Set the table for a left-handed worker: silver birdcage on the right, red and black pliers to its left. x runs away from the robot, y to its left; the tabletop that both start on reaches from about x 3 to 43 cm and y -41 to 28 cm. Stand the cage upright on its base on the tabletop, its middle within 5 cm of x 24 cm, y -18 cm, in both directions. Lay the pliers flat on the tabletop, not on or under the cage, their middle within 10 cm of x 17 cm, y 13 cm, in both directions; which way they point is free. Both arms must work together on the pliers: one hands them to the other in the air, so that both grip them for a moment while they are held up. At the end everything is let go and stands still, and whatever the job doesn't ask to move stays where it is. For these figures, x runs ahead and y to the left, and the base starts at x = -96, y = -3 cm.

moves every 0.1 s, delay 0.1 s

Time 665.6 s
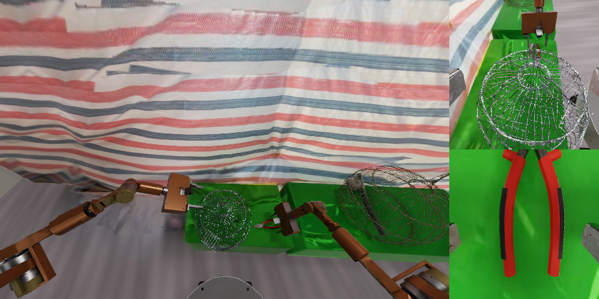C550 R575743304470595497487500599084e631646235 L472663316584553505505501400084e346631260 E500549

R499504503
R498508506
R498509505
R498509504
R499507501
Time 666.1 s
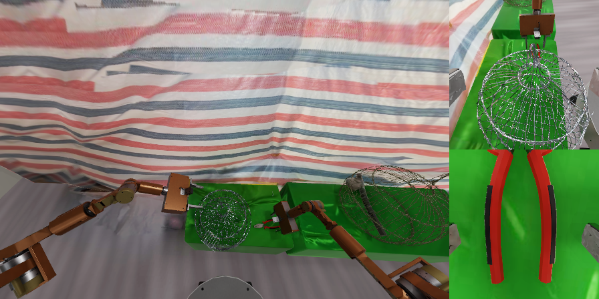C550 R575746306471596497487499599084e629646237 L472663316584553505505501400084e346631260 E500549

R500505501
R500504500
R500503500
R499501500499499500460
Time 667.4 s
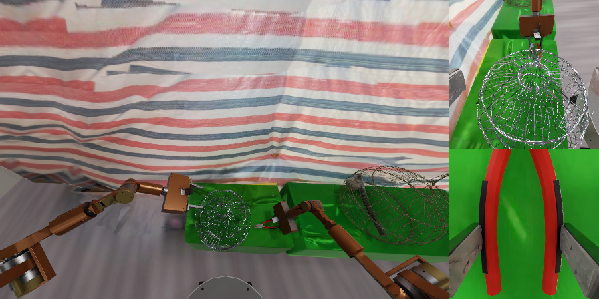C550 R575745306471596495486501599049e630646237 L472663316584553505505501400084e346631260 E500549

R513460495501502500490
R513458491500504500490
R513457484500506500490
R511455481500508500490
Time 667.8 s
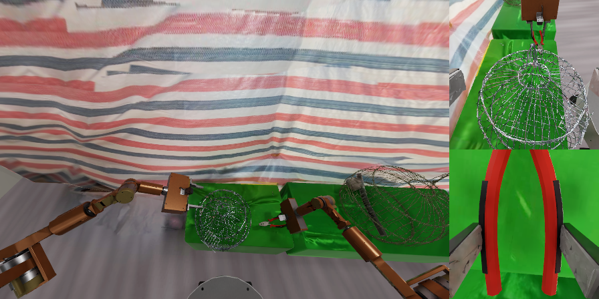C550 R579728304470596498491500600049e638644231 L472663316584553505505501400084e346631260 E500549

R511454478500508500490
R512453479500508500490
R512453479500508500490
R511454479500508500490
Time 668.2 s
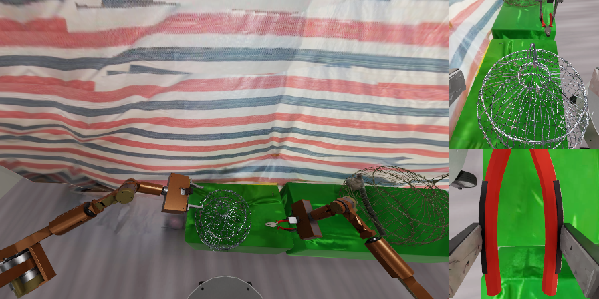C550 R584708295470595501504500600049e646640221 L472663316584553505505501400084e346631260 E500549

R511454479500508500490
R511454479500508500490
R511454479500508500490
R511453479500509500490
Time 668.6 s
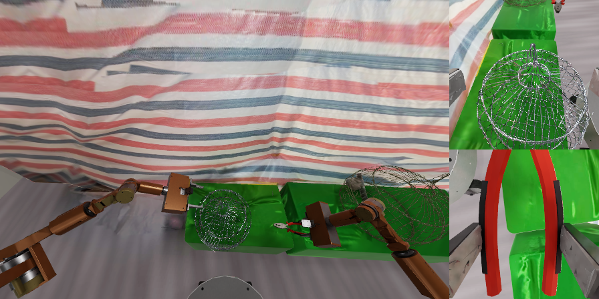C550 R588688286470595505516500599049e652636213 L472663316584553505505501400084e346631260 E500549

R507473488500505500490
R502493497
hold
hold
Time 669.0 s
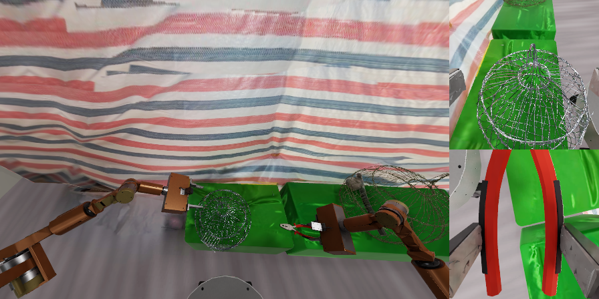C550 R591679282471595506522501597049e655633209 L472663316584553505505501400084e346631260 E500549

hold
L507507499500503502500e508502508
L524523496500512507500e528505527
L542535493502522512500e553505548
L551535493503529515500e569498562
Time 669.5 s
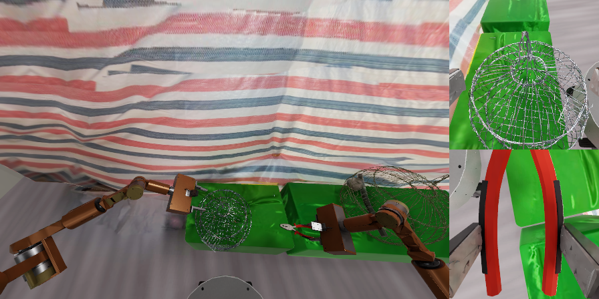C550 R591679282471595506522501597049e655633209 L478670314580560495493501400084e354632268 E500549

L547527495504531516500e574489564
L535515500505527514500e565483553
L520506502504517509500e542485533
L508500502502507503500e517493514
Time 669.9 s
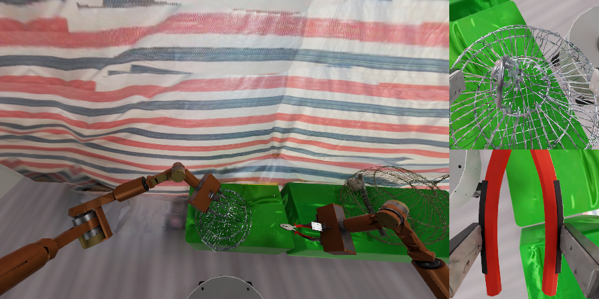C550 R591679282471595506522501597049e655633209 L495681312558576471454501411084e379628289 E500549

L502500501
hold
hold
hold
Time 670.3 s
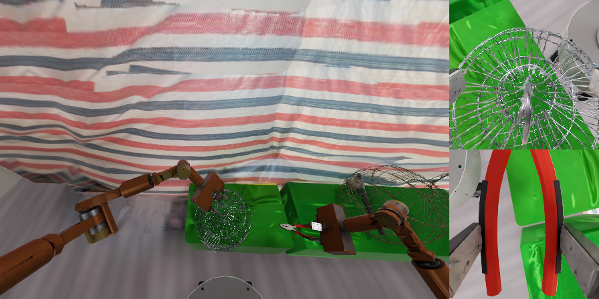C550 R591679282471595506522501597049e655633209 L496681312556577470451501413084e383627292 E500549

hold
L500500500500500500460
L500500500500500500460
L500500500500500500460
L500500500500500500460
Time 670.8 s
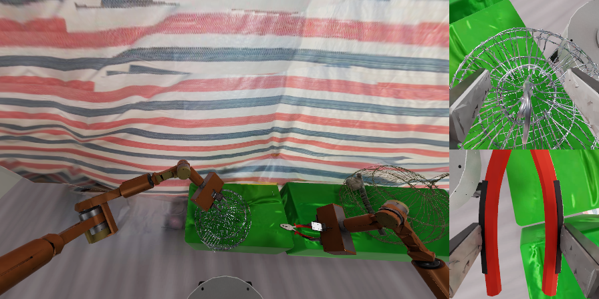C550 R591679282471595506522501597049e655633209 L496681312556577470451501413041e383627292 E500549

L500500500500500500466
L500500500500500500484
L500500500500500500493
L500500500500500500495
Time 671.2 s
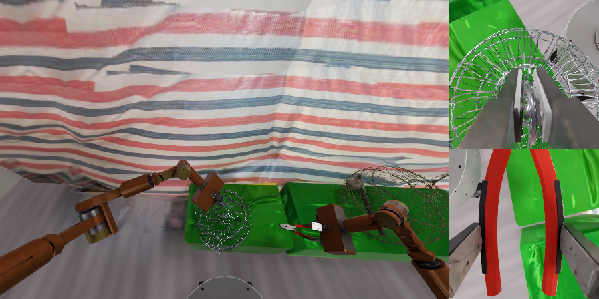C550 R591679282471595506522501597049e655633209 L496681312556577469451500413006e383627292 E500549

L500500500500500500495
L500500500500500500495
L501493501
L502486501
L512479504500495500495
L521475507500489501495
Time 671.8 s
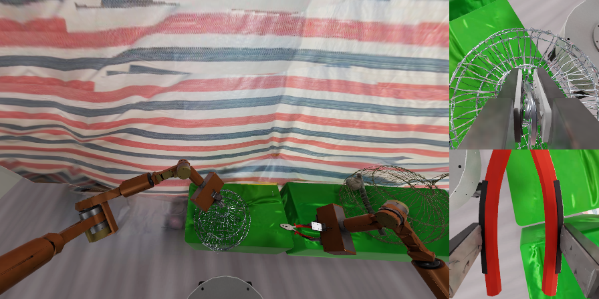C550 R591679282471595506522501597049e655633209 L496679312554578470452500413006e384626292 E500549

L529472511500485500495
L534472511500483499495
L536473511500483499495
L536473511500482500494
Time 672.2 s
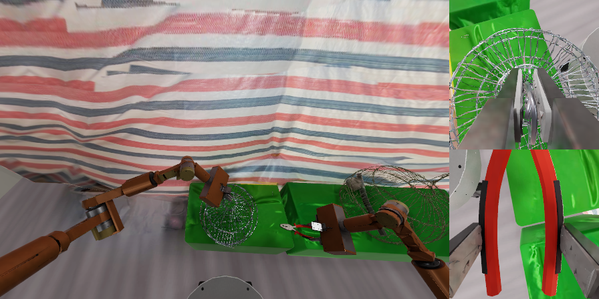C550 R591679282471595506522501597049e655633209 L508668317559579483472500404006e389626294 E500549

L521484506500489500495
L507494500
hold
hold
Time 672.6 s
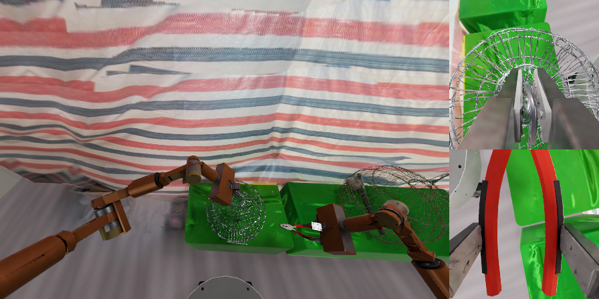C550 R591679282471595506522501597049e655633209 L515663318561579490484501401006e396626294 E500549

hold
hold
hold
hold
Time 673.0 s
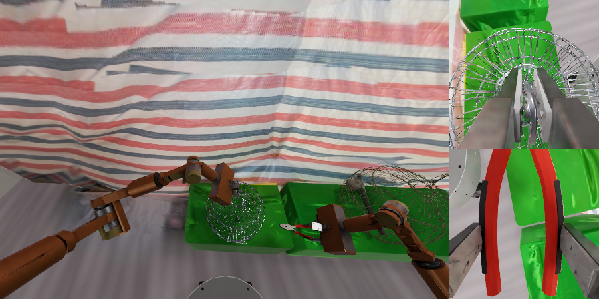C550 R591679282471595506522501597049e655633209 L515663319561579491484501401006e396626294 E500549

hold
L510505505499497500494e508501499
L533517515499490500494e530503495
L557527522500483500494e552503489
L567530519500481500494e563502484
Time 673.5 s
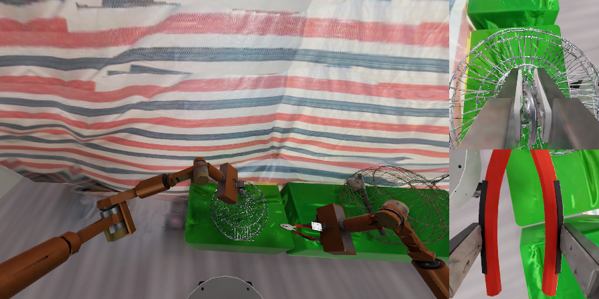C550 R591679282471595506522501597049e655633209 L524668324561579497496499400006e403626292 E500549

L562525512501484499494e558499483
L542515504501490499494e539498487
L517506500501497500494e516499494
L504501499
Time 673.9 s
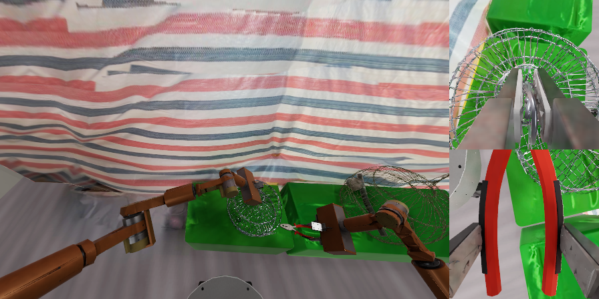C550 R591679282471595506522501597049e655633209 L544677327562578510515500401006e423626287 E500549

hold
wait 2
L500505501
L500510500
L500511500
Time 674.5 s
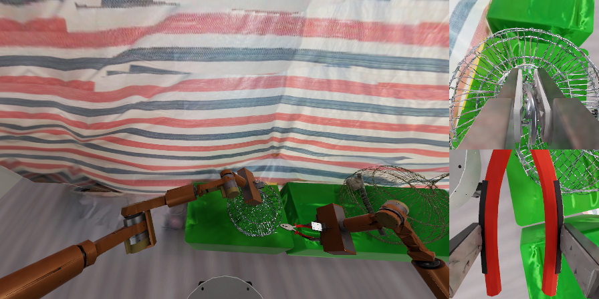C550 R591679282471595506522501597049e655633209 L545678328561578510516500401006e423626287 E500549

L500509500e496497506
L500507500e495495508
L499505502
L499505501
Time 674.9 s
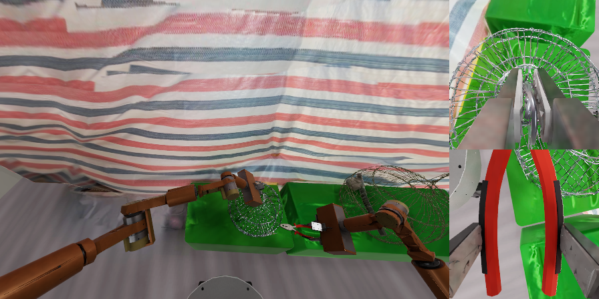C550 R591679282471595506522501597049e655633209 L546681328562578510515500401006e423625288 E500549

L499504500
L499503500500500500540
L499502500500500500540e497497505
L500501500500500500529e497497505
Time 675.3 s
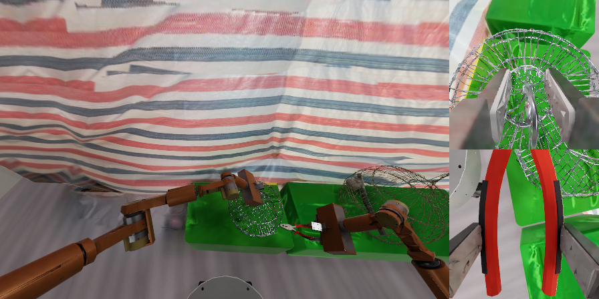C550 R591679282471595506522501597049e655633209 L546681328563577510515500401033e423625288 E500549

L499501501500499500506
hold
hold
hold
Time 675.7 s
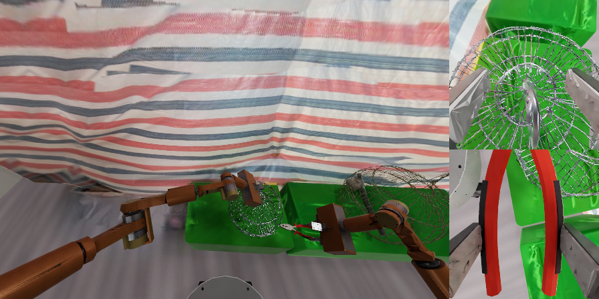C550 R591679282471595506522501597049e655633209 L546682328563577510516501401050e422625289 E500549

hold
L494491499
L489483498
L483474498
L479468497e477496514
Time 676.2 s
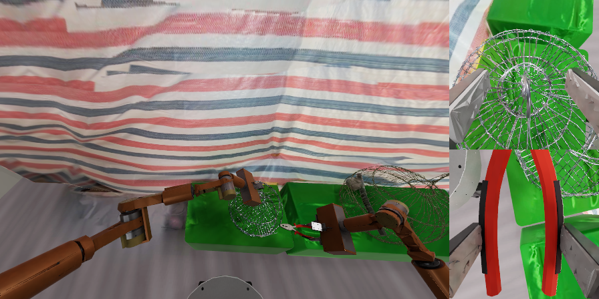C550 R591679282471595506522501597049e655633209 L543676327563577510515501401050e419625290 E500549

L475462497e474494515
L472458498
L483476498
L495494501
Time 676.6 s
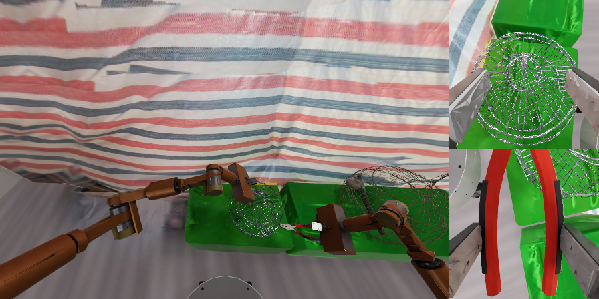C550 R591679282471595506522501597049e655633209 L533661326563577511516501401050e409623295 E500549

hold
hold
hold
L493504495500501501500e495504496
L473514482499504503500e481515485
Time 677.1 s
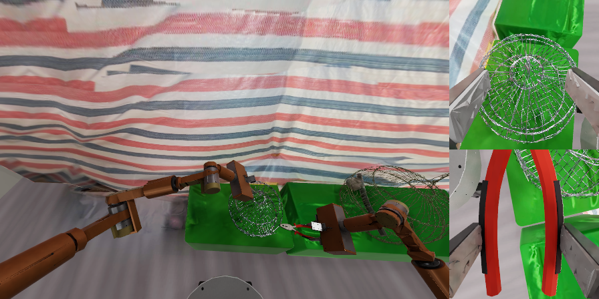C550 R591679282471595506522501597049e655633209 L532660326563577511516501401050e406624294 E500549

L448525467499507505500e463527469
L427532456498508507500e448534454
L413532448498509508500e440533443
L408527446499510508500e437527438
